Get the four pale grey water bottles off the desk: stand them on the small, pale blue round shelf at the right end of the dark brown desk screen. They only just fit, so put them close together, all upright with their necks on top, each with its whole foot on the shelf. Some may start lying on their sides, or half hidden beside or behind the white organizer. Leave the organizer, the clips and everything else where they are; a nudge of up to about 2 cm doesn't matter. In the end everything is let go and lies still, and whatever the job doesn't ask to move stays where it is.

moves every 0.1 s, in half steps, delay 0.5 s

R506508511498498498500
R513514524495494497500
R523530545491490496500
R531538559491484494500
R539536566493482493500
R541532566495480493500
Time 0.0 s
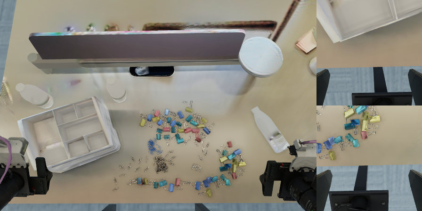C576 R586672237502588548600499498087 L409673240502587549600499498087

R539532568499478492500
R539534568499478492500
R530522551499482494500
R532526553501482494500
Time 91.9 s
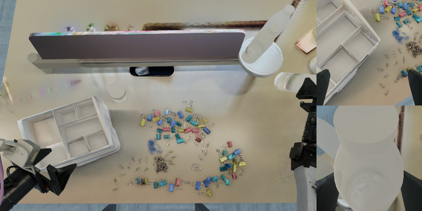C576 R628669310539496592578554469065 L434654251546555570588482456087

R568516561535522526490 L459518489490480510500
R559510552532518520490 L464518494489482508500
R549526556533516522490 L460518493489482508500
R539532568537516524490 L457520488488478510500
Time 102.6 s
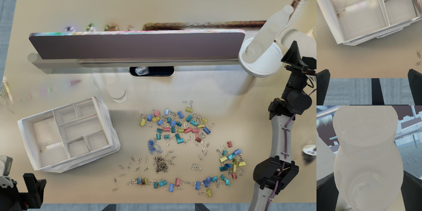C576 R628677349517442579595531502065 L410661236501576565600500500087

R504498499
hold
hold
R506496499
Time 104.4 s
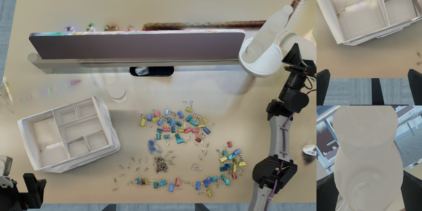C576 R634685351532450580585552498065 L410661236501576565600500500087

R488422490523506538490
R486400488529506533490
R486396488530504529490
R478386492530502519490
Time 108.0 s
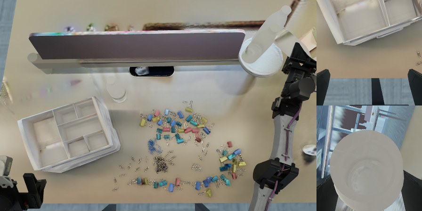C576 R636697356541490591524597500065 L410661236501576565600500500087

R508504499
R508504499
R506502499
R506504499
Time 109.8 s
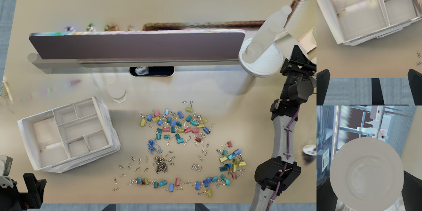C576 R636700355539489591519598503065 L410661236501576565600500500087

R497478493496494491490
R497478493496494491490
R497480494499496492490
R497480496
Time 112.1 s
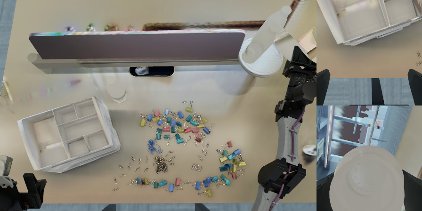C576 R636699354534491594523597501065 L410661236501576565600500500087

hold
hold
hold
hold
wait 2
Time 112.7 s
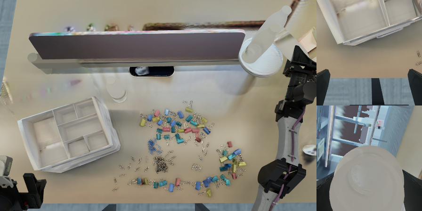C576 R636698354533491594523597501065 L410661236501576565600500500087

hold
R500502500500500502490
R498504500500496502490
R496506503499492504490
R493508503499486504490
R489514506497484505490
R489538508493480507490
R490562510489480508490
R490584510487480506490
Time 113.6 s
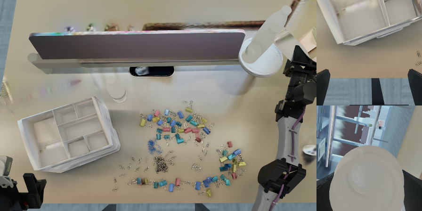C576 R635697354533490594524597502065 L410661236501576565600500500087

R490606512483480507490
R491618516481482508490
R491618516481482508490
R491618518481486508490
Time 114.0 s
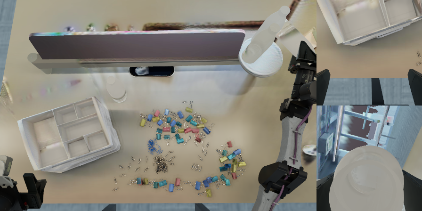C576 R635688353529485594524597508065 L410661236501576565600500500087

R493618518479488508490
R495618517479492508490
R495618517479492508490
R499612516481494508490
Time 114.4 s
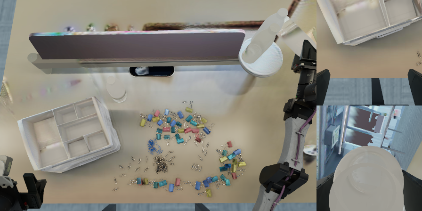C576 R634683352523482596525596513065 L410661236501576565600500500087

R501596514483496507490
R498570509487498505490
R496526503
R500488498
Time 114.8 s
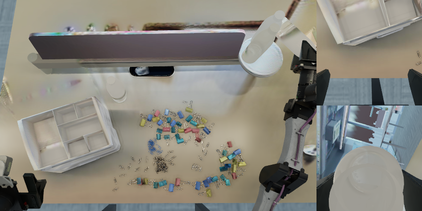C576 R633684352520482596524596513065 L410661236501576565600500500087

R500486498
R500486498
R500486498
R502488498
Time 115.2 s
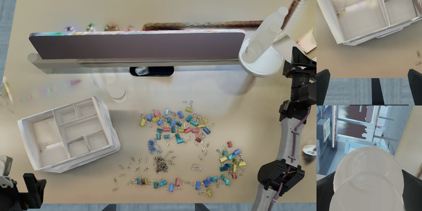C576 R634700354519492598519598505065 L410661236501576565600500500087

R502488498
R502488498
R502488498
R502490500
R502490500
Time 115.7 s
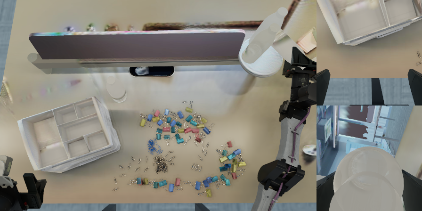C576 R634700354519491598519598505065 L410661236501576565600500500087

R502490500
R502490500
R502490500504500497490
R500490500503502495490
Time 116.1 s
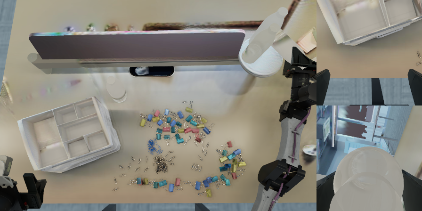C576 R634700354518492598520598505065 L410661236501576565600500500087

R496488501506502489490
R496488501510502486490
R493490503513504483490
R491492504513504483490
R491498504512502490490
R489508506507500495490
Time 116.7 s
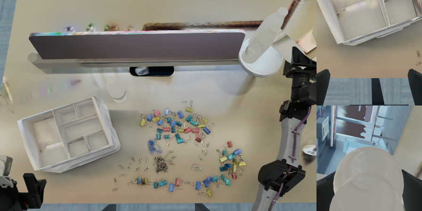C576 R633699354518491598522598505065 L410661236501576565600500500087

R493514505
R495514505505500503490
R502518502498498521490
R508522499492496534490
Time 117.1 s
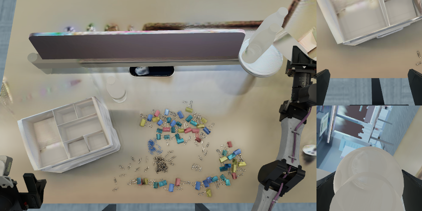C576 R633696353518485597532594509065 L410661236501576565600500500087

R508522499490496534490
R505510495498498523490
R501500494502500512490
R497498493503500504490
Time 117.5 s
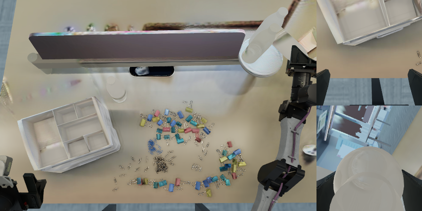C576 R632696354517484597537593509065 L410661236501576565600500500087

R496492491504500499490
R496492489505500495490
R496488489505502493490
R496488489502502491490
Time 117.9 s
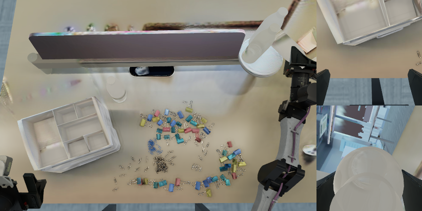C576 R633699354518488598527596507065 L410661236501576565600500500087

R496486489502502489490
R494486491502500491490
R495488493503500493490
R495490495
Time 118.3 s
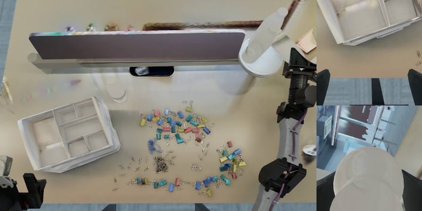C576 R633699353519485597528595510065 L410661236501576565600500500087

R495490495
R497490494
R497490494
R495490497
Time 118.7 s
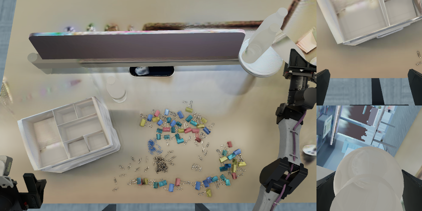C576 R632699352519482597532594511065 L410661236501576565600500500087

R497490496
R496492499
R496492499
R498492498
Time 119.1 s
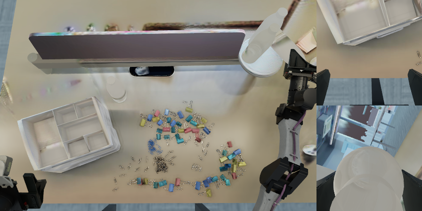C576 R632699351519481596534593511065 L410661236501576565600500500087

R498492498
R498492498
R496494499
R498494498
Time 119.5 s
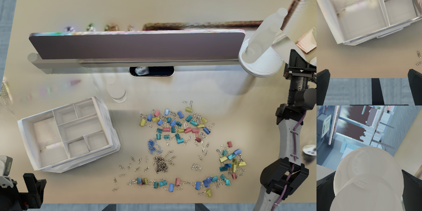C576 R632699351519482596534593511065 L410661236501576565600500500087

R498494500
R496494501
R498494500
R498494500
R502492500
R508490500
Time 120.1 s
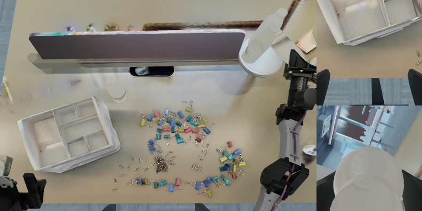C576 R632698351519482596534593511065 L410661236501576565600500500087

R522486498
R534482498
R541480490
R552492482
R565522466498506502490
R576528447497508505490
R581518432495510505490
R581488424498512502490
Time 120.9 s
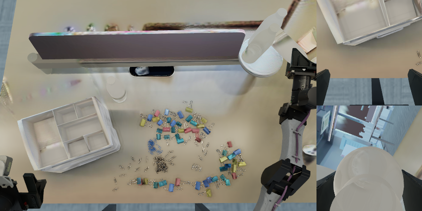C576 R633696351517483597534594510065 L410661236501576565600500500087

R568464437502514500490
R563460447500520488490
R561468456494524481490
R557480469485528472490
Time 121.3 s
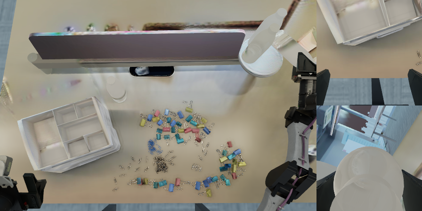C576 R637695347512481597536592513065 L410661236501576565600500500087

R557490477476532470490
R552500482469532467490
R550504483467534465490
R541506482463530464490
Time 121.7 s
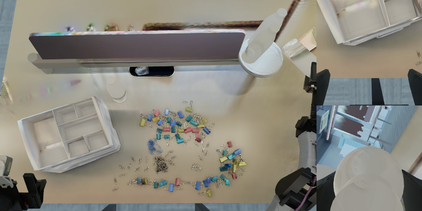C576 R648693335516484597537592509065 L410661236501576565600500500087

R533506482463528464490
R523502480462522462490
R512494479464518460490
R498488480466510458490
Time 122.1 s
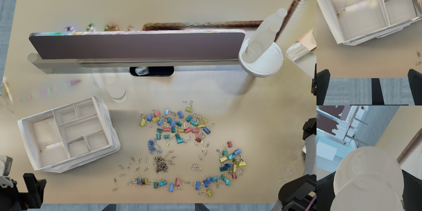C576 R650693333521495598549587494065 L410661236501576565600500500087

R490484481466506458490
R484488481467500455490
R485494483467498455490
R482500481467494453490
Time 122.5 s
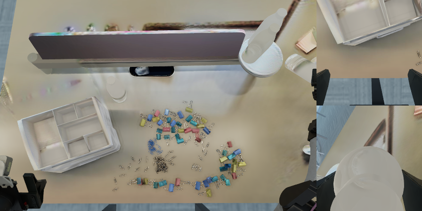C576 R653699328529517594558575469065 L410661236501576565600500500087

R480508479465492456490
R476512478465490456490
R473514475463488456490
R472512469462488458490
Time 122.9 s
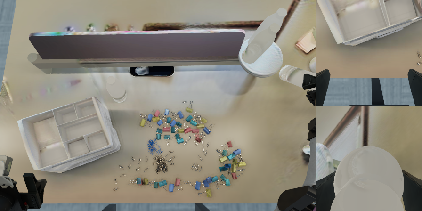C576 R648703325529533590570556456065 L410661236501576565600500500087

R471514463460488459490
R489508474472494469490
R497514474472494471490
R501520471471494475490
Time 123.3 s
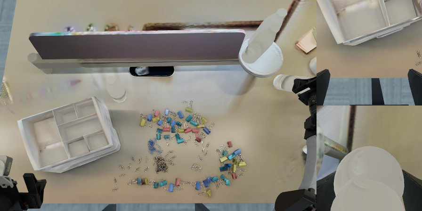C576 R640705321528544585582535455065 L410661236501576565600500500087

R508518476474498478490
R513512492480500481490
R517506503487502484490
R520516507488502488490
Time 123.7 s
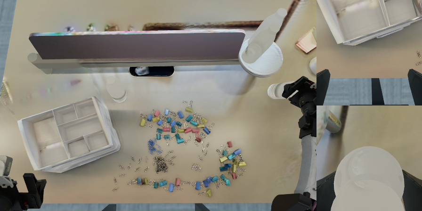C576 R632707317525555580590516460065 L410661236501576565600500500087

R519540505484502491490
R519560505480504493490
R520574507479504496490
R520584508477504496490
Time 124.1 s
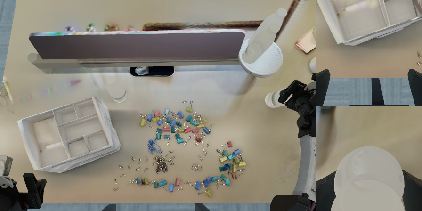C576 R630709313525563574593507463065 L410661236501576565600500500087

R520588507477504498490
R520582507479504496490
R520574507483504495490
R520566507485504495490
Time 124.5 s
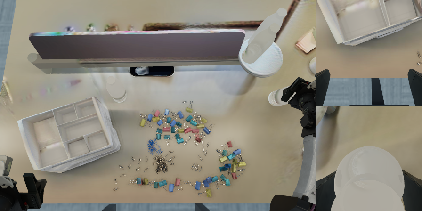C576 R630704313525563574593505464065 L410661236501576565600500500087

R517564505485504495490
R517564505485504495490
R517566505485504495490
R515564503485504497490
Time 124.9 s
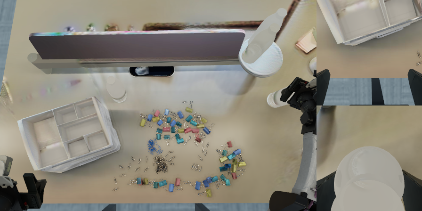C576 R630707313524566571593505464065 L410661236501576565600500500087

R510556500487502498490
R506534499492502500490
R502510500
R500494500
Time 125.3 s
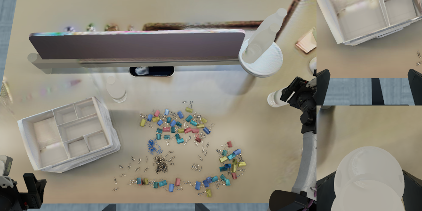C576 R631707313525566571593504464065 L410661236501576565600500500087

R500492502
R500494502
R498494502
R500494502
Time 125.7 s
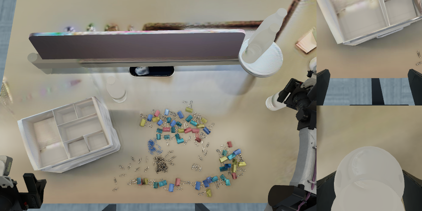C576 R632716313526570566593501462065 L410661236501576565600500500087

hold
hold
hold
hold
R498504500
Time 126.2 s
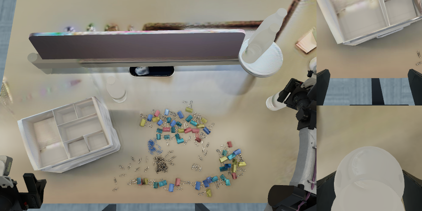C576 R632715313527570566592500462065 L410661236501576565600500500087

R500506500
R500512500
R500520502498500500490
R500524502
R500530500
R498532500494498501490
R498534498494498501490
R498532498494498501490
R498530498494500501490
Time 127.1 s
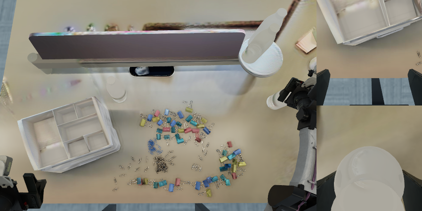C576 R633715314527569567592500462065 L410661236501576565600500500087

R498530498494500501490
R498528498494500503490
R500526498
R500518498
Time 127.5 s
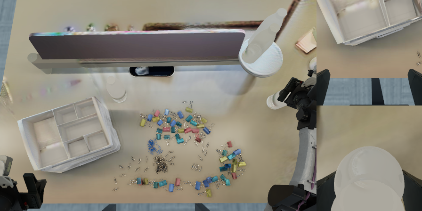C576 R633715314527569567593500462065 L410661236501576565600500500087

R499508496
R499504496
R499504496
R499504496
